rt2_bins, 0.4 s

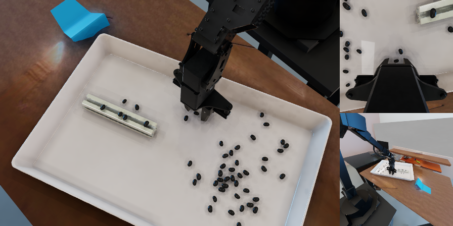R 293 30 15, 0 0 -100, 15 -99 0, 25. Camera 516 209 533, -31 -35 -89, -74 67 0

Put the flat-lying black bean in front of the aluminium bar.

0 128 128 128 128 125 128 245
